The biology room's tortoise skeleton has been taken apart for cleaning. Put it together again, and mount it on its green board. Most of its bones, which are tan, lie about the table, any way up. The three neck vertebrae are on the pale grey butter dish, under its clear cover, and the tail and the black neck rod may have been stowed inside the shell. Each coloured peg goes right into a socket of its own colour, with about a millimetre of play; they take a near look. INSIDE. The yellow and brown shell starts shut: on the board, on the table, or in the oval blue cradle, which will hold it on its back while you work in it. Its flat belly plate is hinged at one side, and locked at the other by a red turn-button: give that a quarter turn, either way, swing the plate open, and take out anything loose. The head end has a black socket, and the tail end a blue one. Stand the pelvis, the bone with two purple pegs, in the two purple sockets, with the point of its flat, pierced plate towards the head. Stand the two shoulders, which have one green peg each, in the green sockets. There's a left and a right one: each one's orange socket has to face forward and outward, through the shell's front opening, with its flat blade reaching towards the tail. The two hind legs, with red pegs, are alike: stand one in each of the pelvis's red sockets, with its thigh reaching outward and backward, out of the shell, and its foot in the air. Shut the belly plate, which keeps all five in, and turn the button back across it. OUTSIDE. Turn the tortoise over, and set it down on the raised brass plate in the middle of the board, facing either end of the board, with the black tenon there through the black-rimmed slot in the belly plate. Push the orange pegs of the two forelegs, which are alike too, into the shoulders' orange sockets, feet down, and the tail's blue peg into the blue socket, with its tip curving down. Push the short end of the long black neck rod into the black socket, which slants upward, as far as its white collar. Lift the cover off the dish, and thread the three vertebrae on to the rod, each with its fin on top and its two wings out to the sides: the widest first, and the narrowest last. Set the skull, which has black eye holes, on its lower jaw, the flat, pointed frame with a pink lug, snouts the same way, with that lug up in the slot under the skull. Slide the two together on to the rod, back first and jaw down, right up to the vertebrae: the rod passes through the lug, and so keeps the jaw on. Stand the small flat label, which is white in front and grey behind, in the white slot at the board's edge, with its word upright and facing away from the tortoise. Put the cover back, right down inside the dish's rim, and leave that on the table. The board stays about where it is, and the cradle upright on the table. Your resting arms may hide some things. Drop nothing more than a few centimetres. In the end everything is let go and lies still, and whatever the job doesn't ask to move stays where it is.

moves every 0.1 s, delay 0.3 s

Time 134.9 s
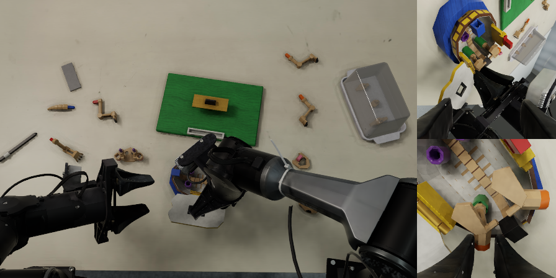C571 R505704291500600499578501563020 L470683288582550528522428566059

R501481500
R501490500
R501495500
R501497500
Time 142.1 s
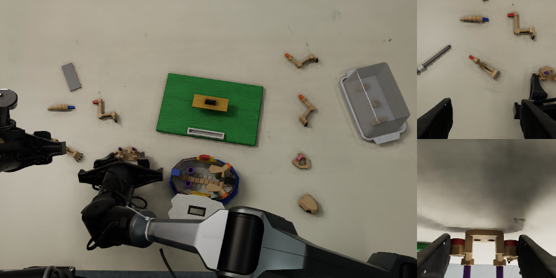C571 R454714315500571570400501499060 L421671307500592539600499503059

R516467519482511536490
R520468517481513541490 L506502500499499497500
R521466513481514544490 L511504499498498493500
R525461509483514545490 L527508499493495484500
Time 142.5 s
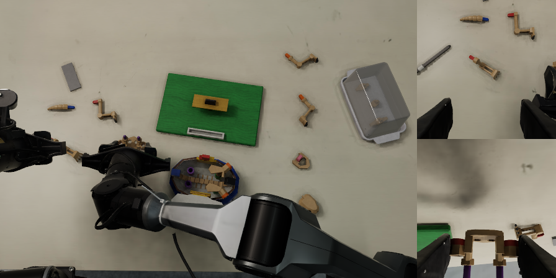C571 R458705320492577563401485506060 L421671307500592539600499503059

R528456506485514546490 L542512498489492476500
R535452501487512547490 L557513497484489468488
R541450497489510548490 L566512495481488463488
R542452490489510548490 L570506495479487460493
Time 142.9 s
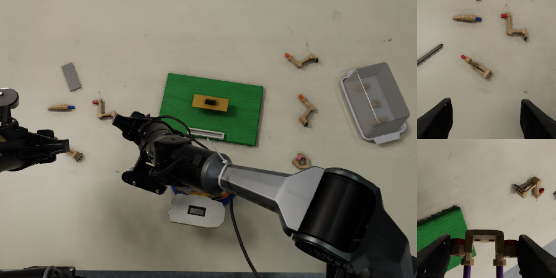C571 R467695325467579551420448529060 L425672307506592538599491506059

R540455484488511547490 L571498496478486460500
R533461479484512544490 L569491499477486460500
R527466478480513542490 L566486501476486461500
R523470478478513539490 L562481504476486461500
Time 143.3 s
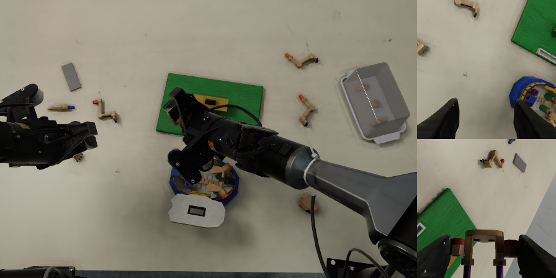C571 R483682325440563549458422547060 L444675308537590525587457524047

R520473478478511536490 L559477507475486462500
R514478481484507528490 L553474511476486463500
R509483486488504522490 L549472514476487464500
R504487491494501514490 L545481512482490473500
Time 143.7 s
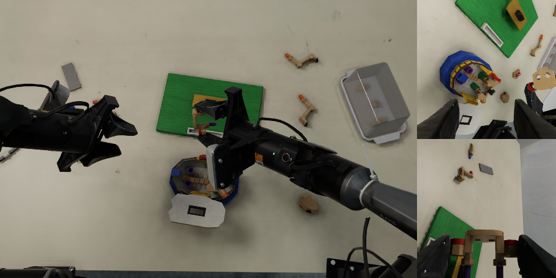C571 R493674319426545550500425566060 L463671310568572515558436550047

R501490494497500509490 L544491510487494480500
R499492494499499505490 L536500505492497489500
R498493494500499504490 L527505504496498494500
R498494495500499504490 L515504502498499497500
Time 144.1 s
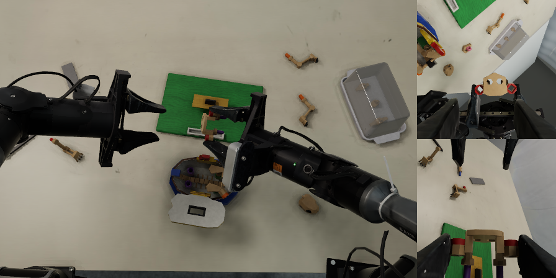C571 R496670316422536550518436575060 L478665315586549513526435571047

R498495495500499503490 L508502500
R498495496500499503490 L504501499
R498495497 L503500498
R499497498 L503500498
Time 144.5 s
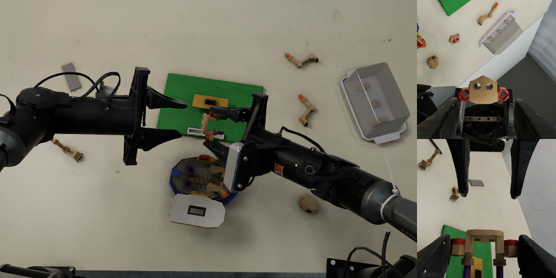C571 R496670315421535550519436575060 L485666317589544513520437575047

L503500498
L503500498
L502500498
L501500498
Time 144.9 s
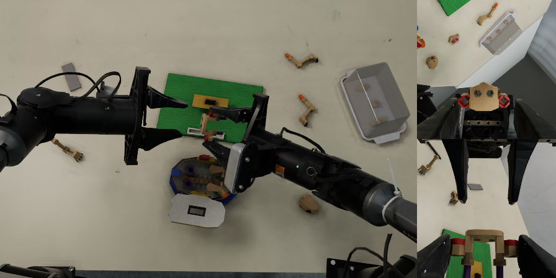C571 R496668315420533550521437575060 L486666317589544513520437575047

L501500498
L501500498
L500500498
hold
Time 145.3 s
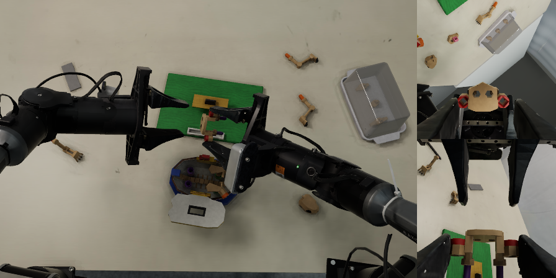C571 R496668315420533550521437575060 L486666317589544513520437575047

hold
L505505500
L509509502498499501500
L515512503
L517513506
L517512507
L516510508
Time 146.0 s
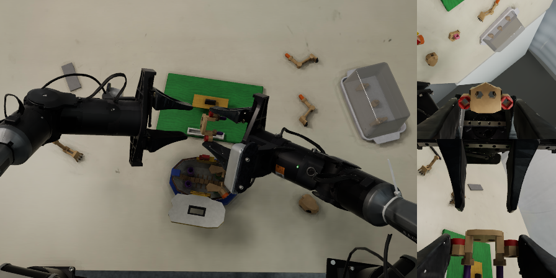C571 R496668315420533550521437575060 L488667316590543512520438576047

L510505507
L504502507502498501500
L501499507
L500499506
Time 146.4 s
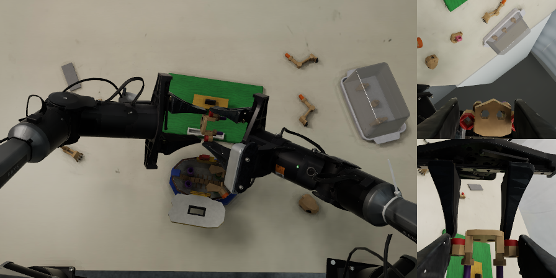C571 R496668315420533550521437575060 L493671316589544510521440577047

L500499506502498501475
L500499506502498501475
L499499505502499501487
L499500503501499501492
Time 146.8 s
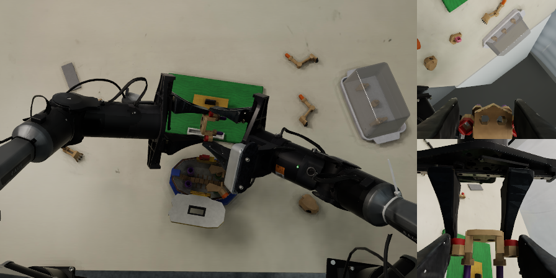C571 R496668314420533550520437575060 L495672317589544511520440577042

L499500503501499501492
L499500503501499501492
L499500503
L499500502
L499500502
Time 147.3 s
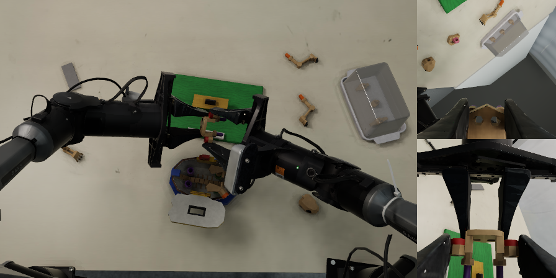C571 R496669314420534550520437575060 L495672317589544512520439577031

hold
R499499501500500500514
R499499501500500500510
R500500500500500500506
L501498496
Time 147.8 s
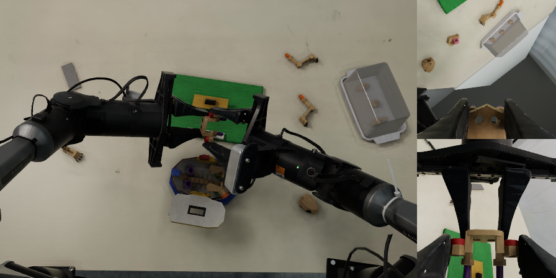C571 R496669314420533550520437575061 L495672318589544512520439577031

L501498495
L501498495
R505499497 L501498495
R509498494 L501499496
R518496487 L501500497
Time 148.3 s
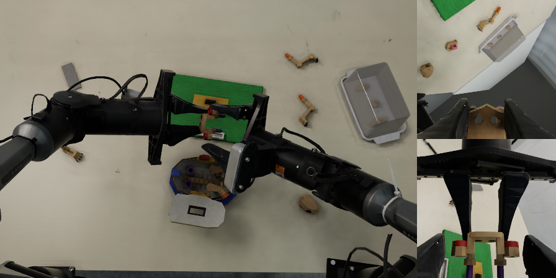C571 R496668315420533550521437575070 L495672319588546514519439577031

R527496483
R525498485
R520502488498500498500
R512505493498500498500
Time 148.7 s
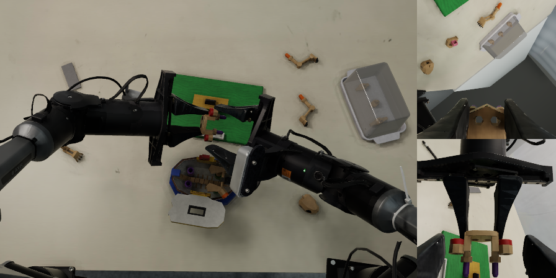C571 R499665312419531550522436574070 L495672318588545513520439577031

R507506496
R503506498
R503505499
R503505499
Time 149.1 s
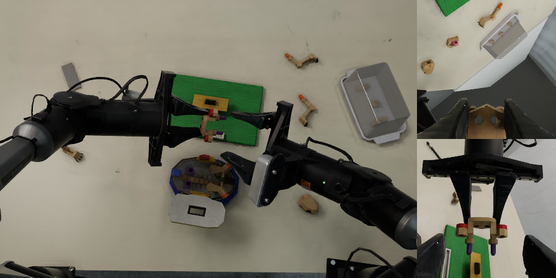C571 R504663309419531550521436574070 L495672318588545513520439577031

R503505499
R502504500
R501503500
hold
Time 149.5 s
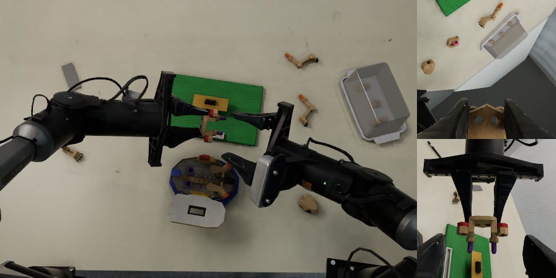C571 R505664309419532549521437575070 L495672318588545513520439577031

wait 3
R501503501495501500500
R502506502490502502500
R505520502479504504500 L501501497504504502490
R507531503470506505500 L503502493507508503490
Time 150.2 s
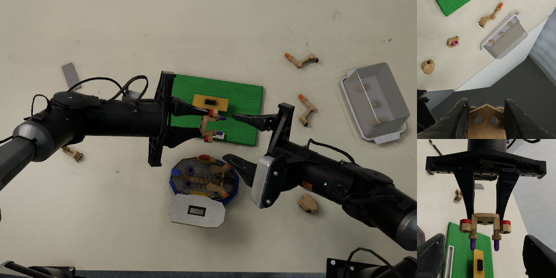C571 R505665308419533549521437575070 L495672318588545513520439577031

R508545500463507507500 L505505485516518508490
R509553496459508509500 L508507477523526511490
R510554491458509510500 L509509473528532513490
R511552487457510511500 L507510472530535513490
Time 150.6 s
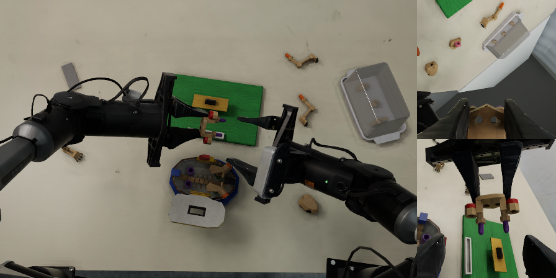C571 R507672309421541546527457586070 L495673317588546511524436573031

R510546483458511512500 L504510475531536513490
R510542481458512513500 L502509477531536512490
R508534480461512512500 L500510480531537511490
R507528481465511512500 L498510482531537511490
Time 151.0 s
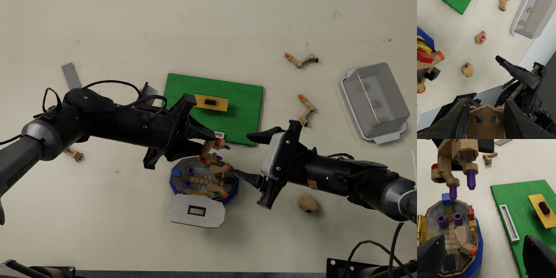C571 R512689306421552534541503591070 L497676308582557497553425540031

R505518484474508509500 L496509486531537511490
R503512488481505507500 L495509488530537510490
R500505492490502504500 L493508492530538510490
R499503495495501502500 L493507494529538510490
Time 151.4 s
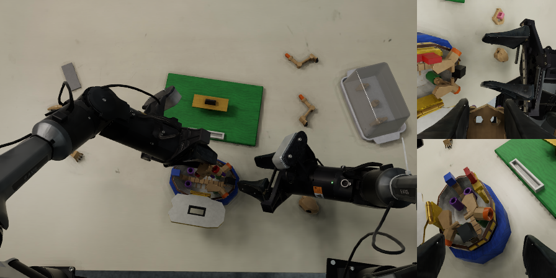C571 R514699301419554524550541576070 L497679302572568487568427496031

R499501496 L492506498529539510490
R499501497 L492505501529539510490
R499501497 L492506504529539509490
R498501497 L492507507528539510490
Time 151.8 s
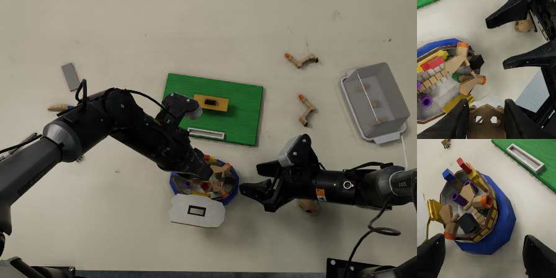C571 R515702299418553521552554566070 L494683297555581482560446441031

R499501498 L493512510527539509490
L495516513527539509490
L498525514524536508490
L501531514521533507490
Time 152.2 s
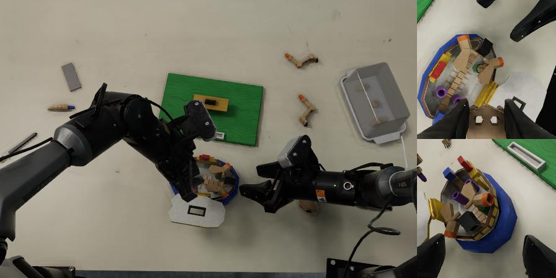C571 R515702299418553520552555566070 L490686297539591486530473409031

L502530511515522505490
L502527508509514503490
L503517506505506501490
L503510505503502500490
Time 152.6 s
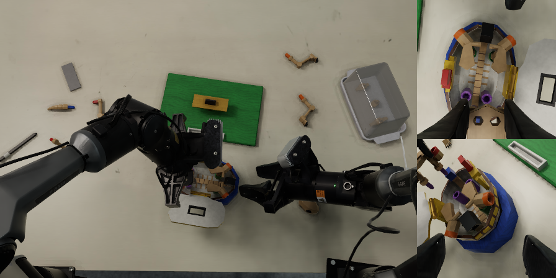C571 R515702298417553520551556565070 L488692299527596495492497400031

L503506504
L503505504
L503505504
L503505503
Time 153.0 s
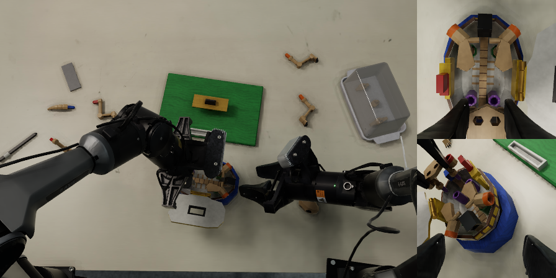C571 R515702298417553520551556565070 L488696300526597497484501401031

L503504503
L501502502
hold
hold
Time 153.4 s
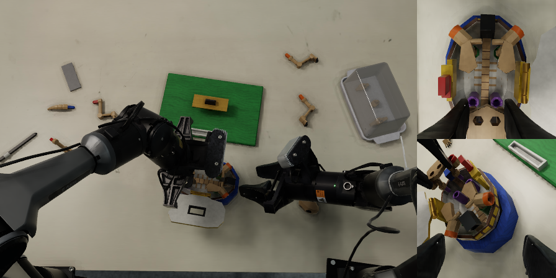C571 R515702298417553520551556566070 L489697300526597497484502401031

hold
L501503500
L501507500501500501490
L501506500
L500503500
L500501500
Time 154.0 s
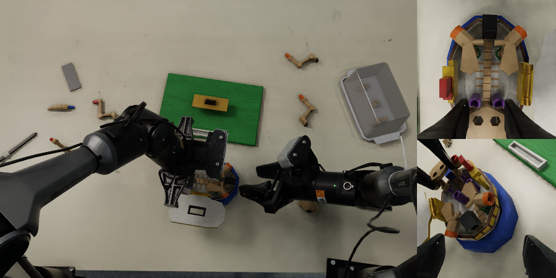C571 R515702298417553520551555566070 L489698301526597498484502401031

L500501500
L500502500
L500503499
L500504499
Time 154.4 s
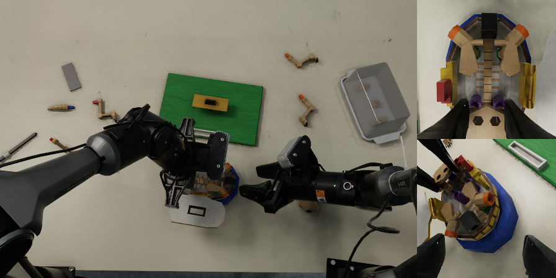C571 R515702298417553520551555566070 L489699301525597499483503402031

L500505499
L500507500
L500509500
L500510501
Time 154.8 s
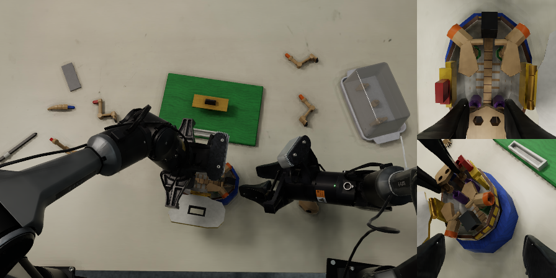C571 R515702298417553520551555566070 L489700301525597499483503402031

L500509501
L500505500
L500504501
L500504501
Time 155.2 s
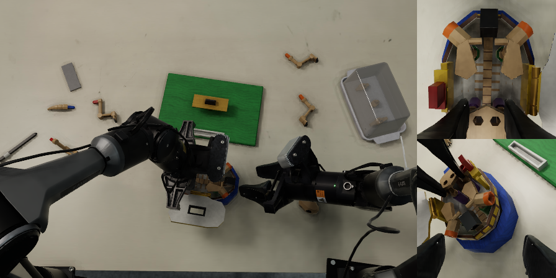C571 R515702298417553520551555566070 L489703301524597499483503401031

L500504501
L500504501
L500504501
L500503500
L500503500
L500503500
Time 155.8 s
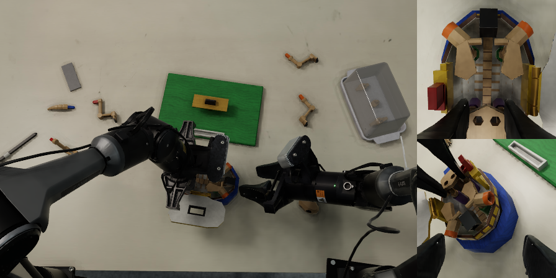C571 R515702298417553520551555566070 L489703301525597499483503402031

L500503500
L500503501
L500503500
L500503500
L500505501
L500506501
L500505501
L500505500
L500505501
L500505501
L500505501
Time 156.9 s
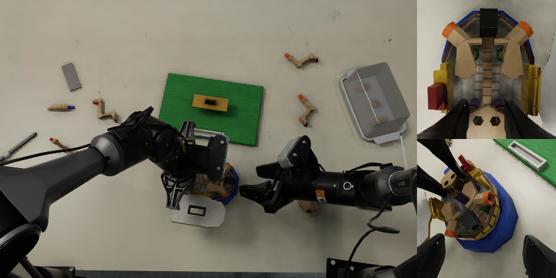C571 R515702298417553520551555566070 L489703301525597499483503401031

L500505500
L500505500
L500505501
L500505501
L500505500
L500505501
L500505501
L500505500
L500505500500499500514
L500505501500499500512
L500505500499500500508
hold
L501496499
L500496500
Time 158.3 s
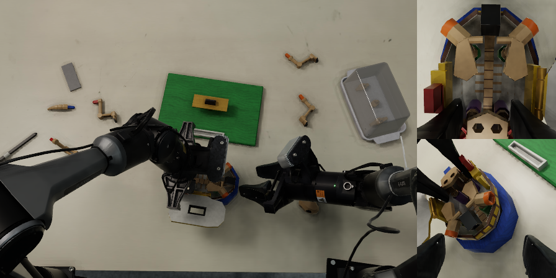C571 R515702298417553520551555566070 L489705301525597499484503401041

L499491500
L498486500
L496477500
L494469501
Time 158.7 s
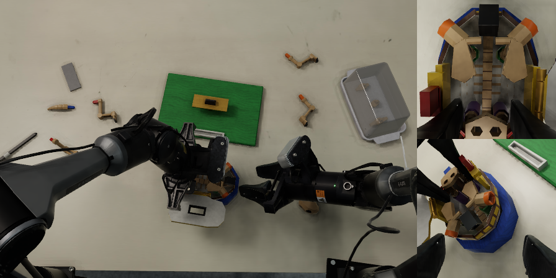C571 R515702298417553520551555566070 L489705301525597499484503401041

L494471502
L494477501
L496486501
L497492501
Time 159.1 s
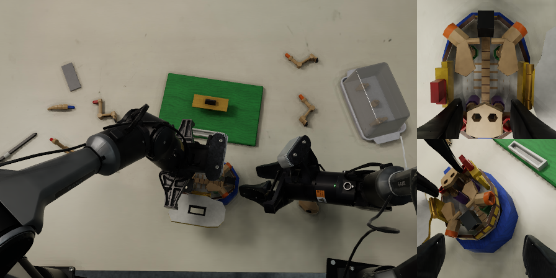C571 R515702298417553520551555566070 L489699300526597498483503402041

L498494502
L498495502
L499495502
L499495502
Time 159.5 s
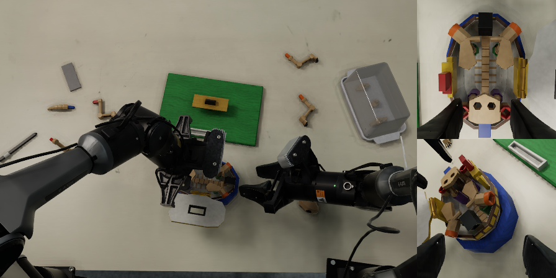C571 R515702298417553520551555566070 L488696300525597498482502402041

L499496501
L499498501
hold
hold
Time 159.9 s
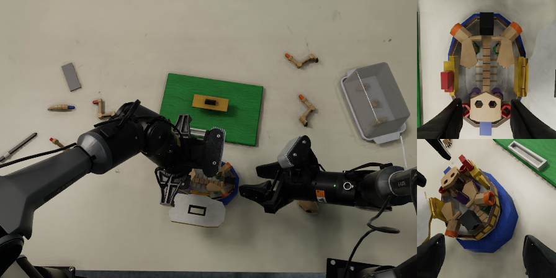C571 R515702298417553520551555566070 L488695301525597498483503402041

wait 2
R503501507502502498500 L496501507501498501507
R507501514504504496500 L492502514501497502507
R518502532510509490500 L479504531501492505505
R529502548515514484500 L468508545500489508500
R543497562519520479500 L455513553498486511513
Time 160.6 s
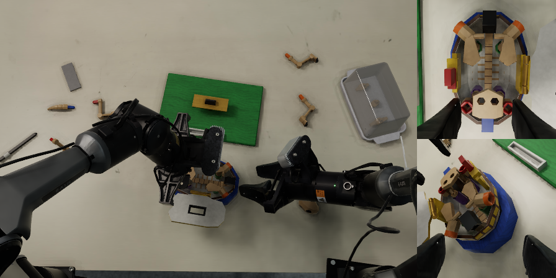C571 R515702299418553521552555565070 L487695302525597499484503401046

R553492567519523476500 L448515555498484512512
R562486564516526475500 L442515552497484512507
R568481558513527475500 L439515549497484511500
R573476547509529476500 L435515543496484511512
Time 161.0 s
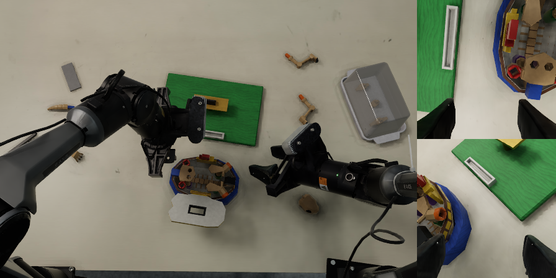C571 R522703309428560536565540564070 L479695315519598503494504400054

R577472538506529477500 L432515538496484511512
R580467522501529478500 L435515530495485510506
R580464509497528479500 L440514524495486509500
R576462493493528482500 L456511515496490507500
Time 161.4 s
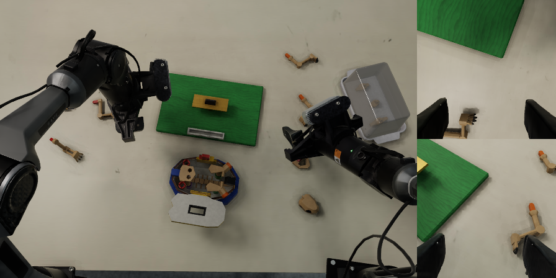C571 R545699329465569563590506543070 L457699334505600504515503401069

R553471490494520489500 L476509507497495504500
R549470481492520492500 L484507503497497503500
R535467463486520500500 L493507501
R529461446481522506500 L496506499
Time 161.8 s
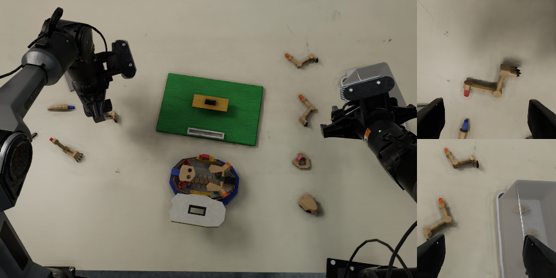C571 R569689332501574567598485515070 L438701342496600501530502405072

R505465440480514512500 L498506498
R486471442482507517500 L499506498
R481479458488501514500 L499506498
R484483472493499511500 L499506498
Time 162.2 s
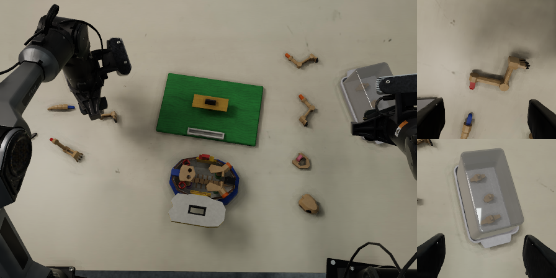C571 R581679321514584553599486496070 L436702343494600500532502405072

R491488486497499506500 L499504498
R496491494 L500503499
R499493498
R501493499
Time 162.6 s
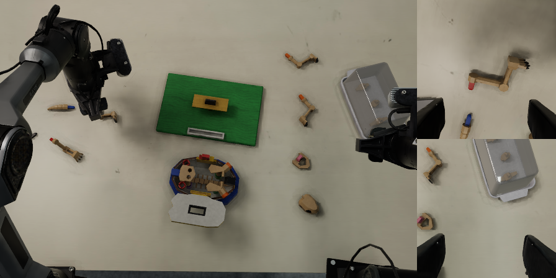C571 R576674308503592540600499494070 L436703343494600499532501405072

R501493499
R501493499
R501494499
R501497499
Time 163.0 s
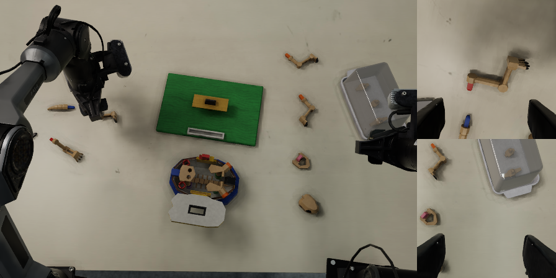C571 R575673307501592539600501495070 L436703343494600498532500405072

hold
hold
hold
L499507499
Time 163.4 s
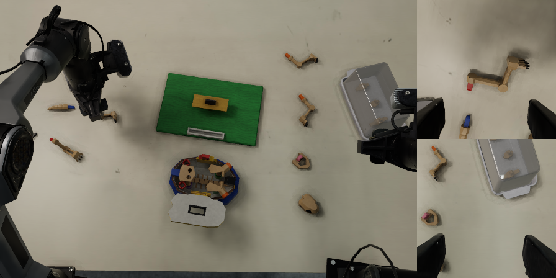C571 R575671307501592540600501494070 L436703343494600498532500405072

L499515499
L498526499
L497533500
L497531502
L498527502
L499516503
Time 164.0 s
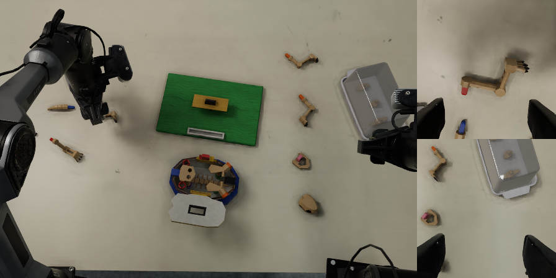C571 R575671307501592540600501494070 L436708342494600496532499405072

L499508503
L499503502
L499502501
L500502501502500499469
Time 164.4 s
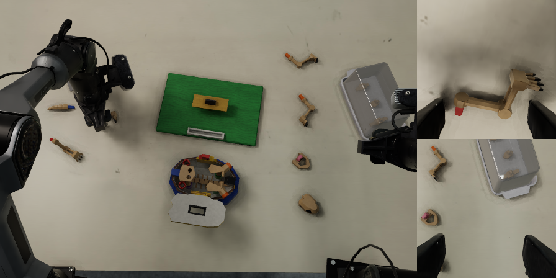C571 R575671307501592540600501494070 L435715342494600496532498405072

L500502501502500499469
L500501501502500500481
L500500501501500500493
L500500501501500500493
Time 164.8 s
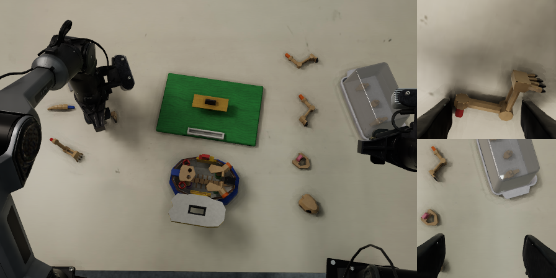C571 R575671307501592540600501494070 L435716342494600497532499405054

L500500501501500500493
hold
hold
hold
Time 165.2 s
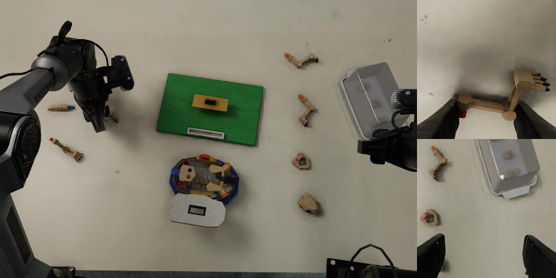C571 R575671307501592540600501494070 L435716342494600497532499405048

hold
L500492501
L500485500
L500479500
L500475500
L500480499
